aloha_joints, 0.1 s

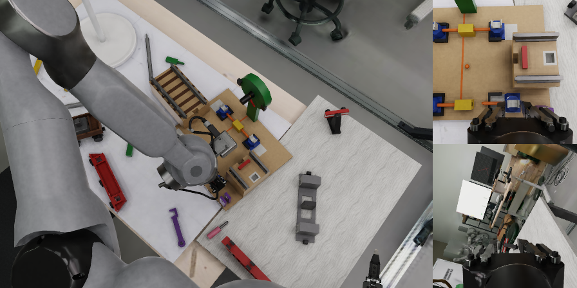R joints -106 76 38 122 79 -17 -14, 377 -173 145, 91 39 -11, 4 -37 -93, 33. L joints 128 37 -56 -130 -131 6 -42, 318 221 40, 24 -4 -97, -20 -98 -1, 26. Camera 91 35 1016, 29 24 -93, 64 -77 0
[2.231, 0.648, -0.970, -2.272, -2.287, 0.109, -0.736, 0.29, -1.855, 1.324, 0.662, 2.136, 1.372, -0.305, -0.250, 0.38]

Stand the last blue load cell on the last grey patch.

[2.227, 0.638, -0.961, -2.268, -2.282, 0.117, -0.732, 0.00, -1.855, 1.324, 0.662, 2.136, 1.372, -0.305, -0.250, 0.38]
